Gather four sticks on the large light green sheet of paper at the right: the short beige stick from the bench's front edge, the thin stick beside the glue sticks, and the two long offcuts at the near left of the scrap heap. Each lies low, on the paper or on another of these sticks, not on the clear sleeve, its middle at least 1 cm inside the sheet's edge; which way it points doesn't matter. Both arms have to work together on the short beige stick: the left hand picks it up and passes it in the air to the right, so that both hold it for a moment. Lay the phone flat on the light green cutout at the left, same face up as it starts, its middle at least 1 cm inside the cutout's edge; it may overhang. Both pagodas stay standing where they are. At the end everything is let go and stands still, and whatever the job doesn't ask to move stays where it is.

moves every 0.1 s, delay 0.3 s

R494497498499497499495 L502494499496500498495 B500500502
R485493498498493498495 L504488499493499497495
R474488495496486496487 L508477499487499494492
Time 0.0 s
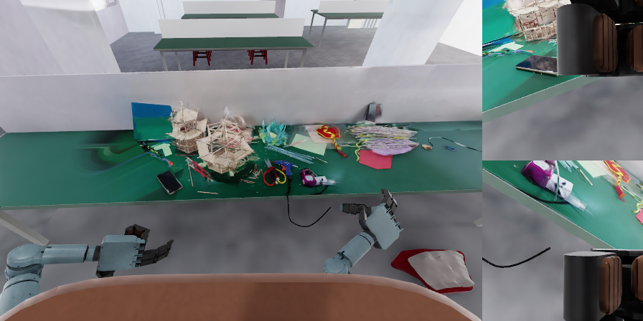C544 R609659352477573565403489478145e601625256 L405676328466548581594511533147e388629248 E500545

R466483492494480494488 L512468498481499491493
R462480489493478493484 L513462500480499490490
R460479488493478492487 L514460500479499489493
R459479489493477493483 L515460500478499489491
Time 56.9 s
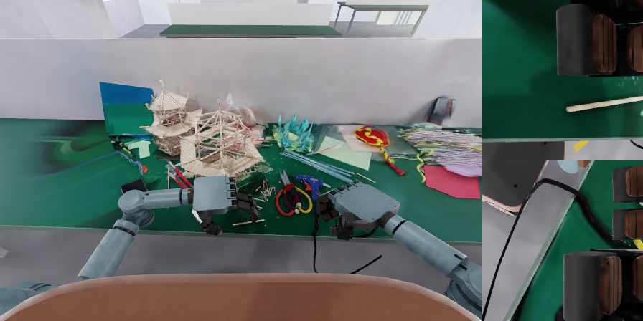C544 R563624317497598482501482402024e656585264 L494634324504600496588498547093e415620267 E500545

L508504502499498504491
L515507503499498506472
L521510504499498508478
L521511503499497508478
L520511504500497508482
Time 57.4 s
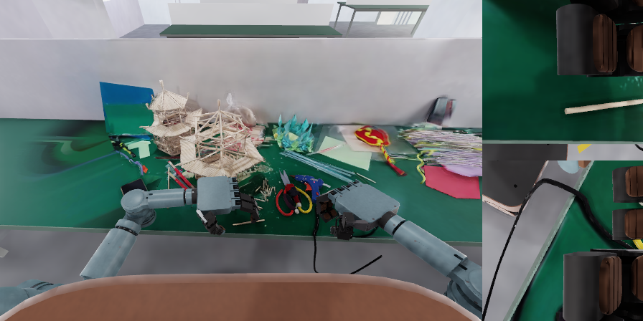C544 R563624317497598482501482402024e656585264 L496636325500600495587503549074e416619267 E500545

L513512502500499505492
L507511501500500502500
L503509500
L501505500
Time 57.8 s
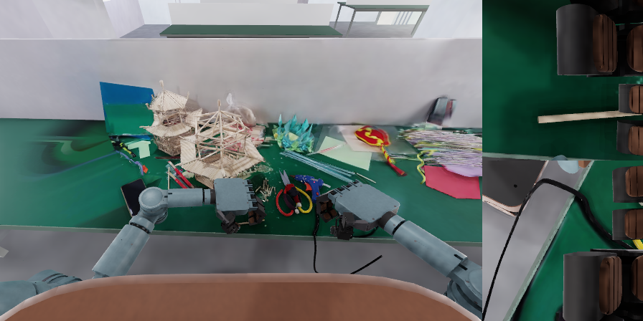C544 R563624317497598482501482402024e656585264 L504641326488599494584513552036e421617269 E500545

L500503500
hold
hold
hold
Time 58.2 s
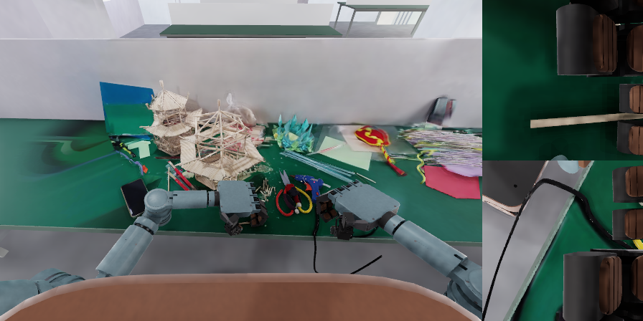C544 R563624317497598482501482402024e656585264 L505643326487599494584515552036e422616269 E500545

L500501499
L499501499
L499503499
L500505500
L503505500499500500494
L506504501499500500494
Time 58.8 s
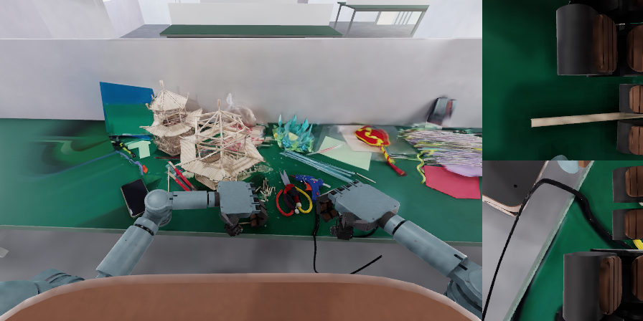C544 R563624317497598482501482402024e656585264 L505644326487599493584515552036e423616269 E500545

L507505501500500500492
L508505501500500500493
L507505501500500500490
L507505501500500500494
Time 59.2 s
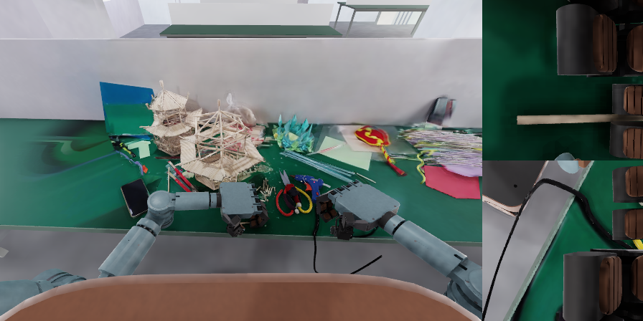C544 R563624317497598482501482402024e656585264 L507645326487599493584515552025e424616269 E500545

L506505501500500500495
L506505501
L503503500
hold
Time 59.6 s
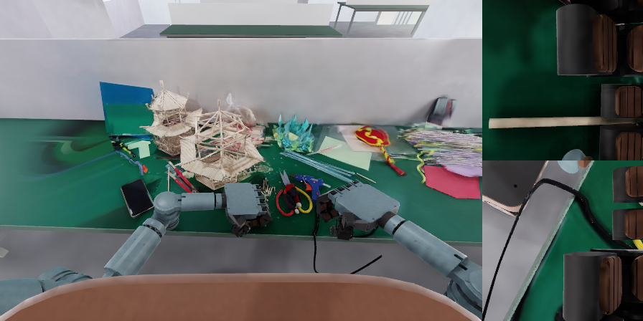C544 R563624317497598482501482402024e656585264 L510647327488599493584514552009e426615270 E500545

L499498500
L499494500
L500494500
L500495500
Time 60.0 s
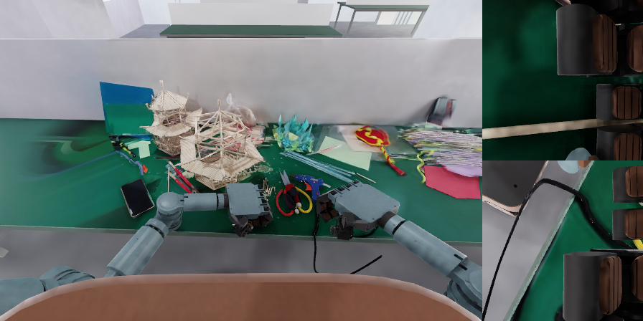C544 R563624317497598482501482402024e656585264 L512647327488599493584514552006e427614270 E500545

L499486500
L499478500
L500486501
L500497501
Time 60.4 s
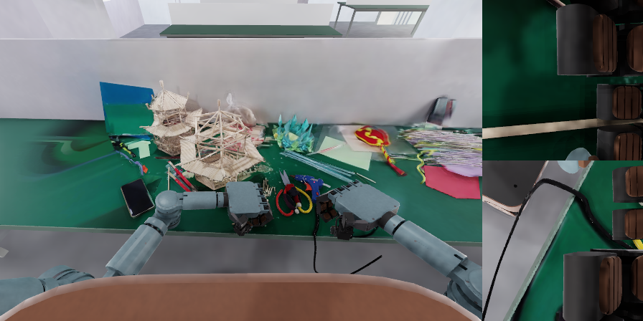C544 R563624317497598482501482402024e656585264 L511645327488599492584515552006e427614270 E500545

hold
hold
L493500498
L487499495
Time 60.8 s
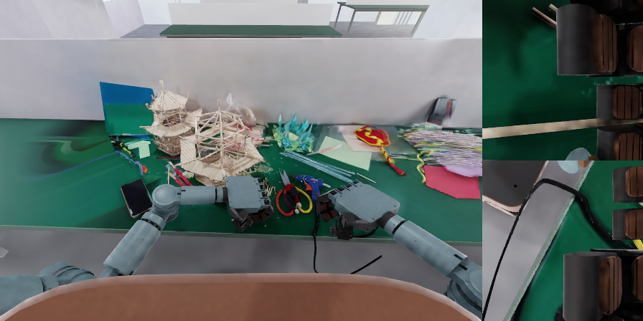C544 R563624317497598482501482402024e656585264 L511640327488599493584514552006e426614271 E500545

L474498492
L464497489
L455499491
L450499495
L444499501500498501500
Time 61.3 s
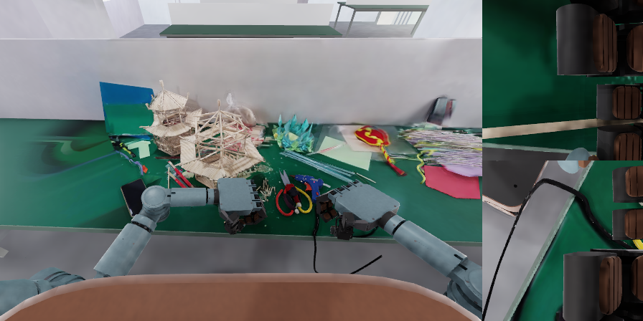C544 R563624317497598482501482402024e656585264 L504639324487599493584515552006e420617269 E500545

L441500505500496501500
L440501506500495501500e469506491
L440501506500495501500e471504491
L442501510500492500500
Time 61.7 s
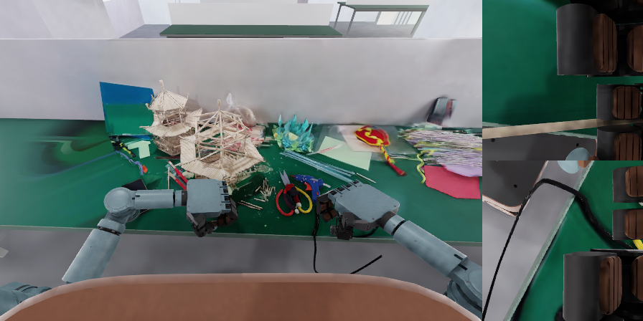C544 R563624317497598482501482402024e656585264 L482637323487599493583515554006e406621265 E500545

L442501514500490500500
L442501516500488501500
L443501518500486501500
L443502518500485500500
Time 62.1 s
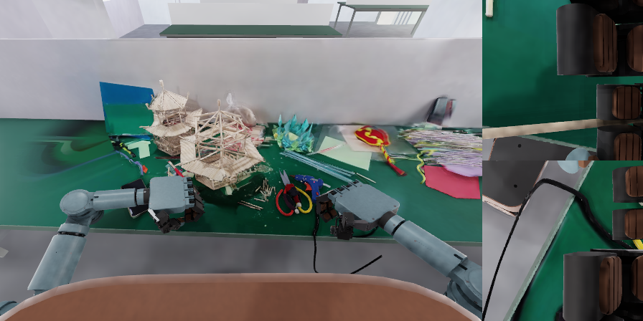C544 R563624317497598482501482402024e656585264 L457637327488599491577515562006e393623262 E500545

L443502518500485500500
L446501517500486501500
L449501517500487501500
L462501512500490500500e495500499
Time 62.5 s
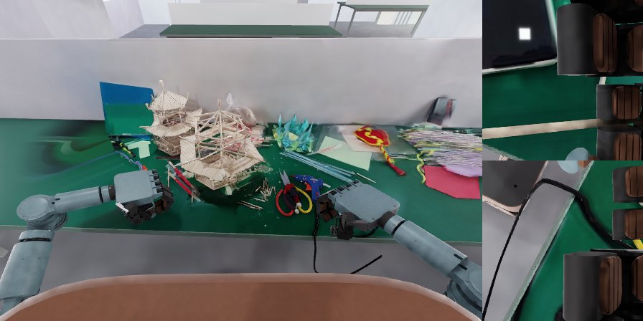C544 R563624317497598482501482402024e656585264 L436637333490599489565515574006e384623258 E500545

L475500508500493500500e499501500
L489500504500497500500
L497501501
hold
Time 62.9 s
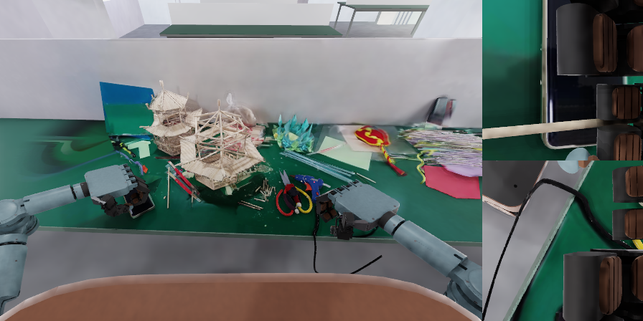C544 R563624317497598482501482402024e656585264 L415637340492599488550515585006e378622256 E500545

hold
hold
L498503498
L497505496
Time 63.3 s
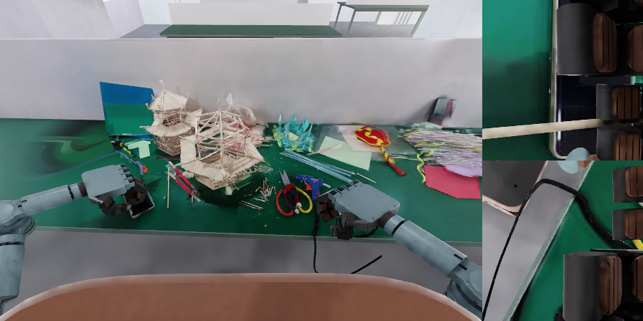C544 R563624317497598482501482402024e656585264 L413637341492599487548515587006e378622256 E500545

L494509494
L491513493
L493514494
L496513496
L498510498
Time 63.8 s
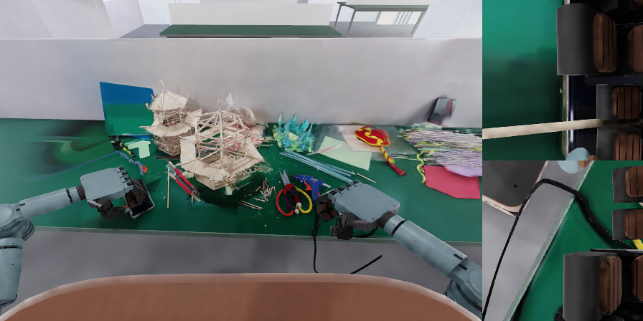C544 R563624317497598482501482402024e656585264 L411639339492599488548515586006e378622254 E500545

L500507499
L496499496500500499516
L492493492500500499516
L489493491500500500525
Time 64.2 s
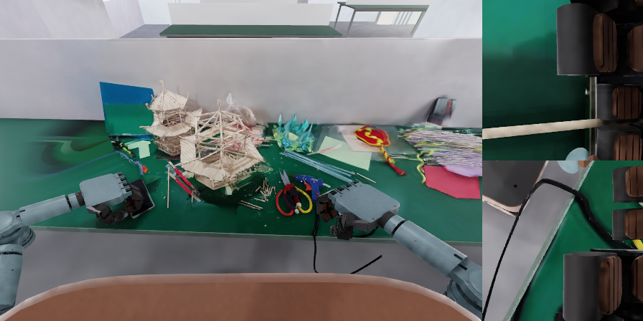C544 R563624317497598482501482402024e656585264 L409644338491599487548515587006e378623252 E500545

L488495491501500501518
L487496491501500500525
L488497490500500500519
L488497491499500500526
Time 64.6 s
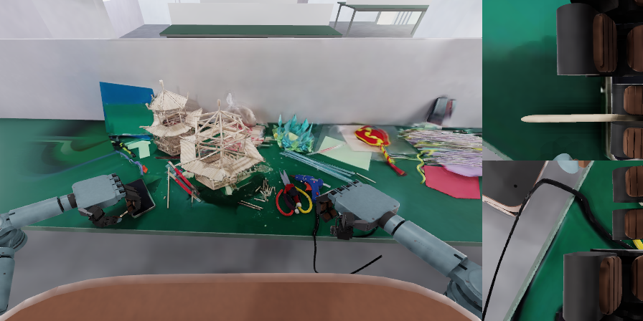C544 R563624317497598482501482402024e656585264 L405642335493599488548515587031e376623250 E500545

L488497491500500500519
L491494493500500500517
L493492494500500500510
L496482498500500501505
